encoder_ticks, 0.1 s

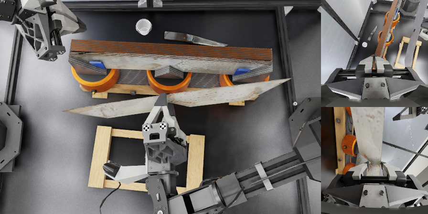R joints 20 32 -6 -73 107 11, 32 -28 238, 99 0 -14, 13 29 95, 44. L joints 38 -22 29 -16 45 31, 197 149 265, 24 -62 -75, -96 -27 -8, 0. Camera -129 -23 805, 26 1 -97, -1 -100 -1
2278,2413,1975,1218,3261,2168,44,2481,1792,2380,1868,2555,2405,0

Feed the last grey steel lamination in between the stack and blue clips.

2233,2432,2005,1160,3276,2300,30,2481,1792,2380,1868,2555,2405,0
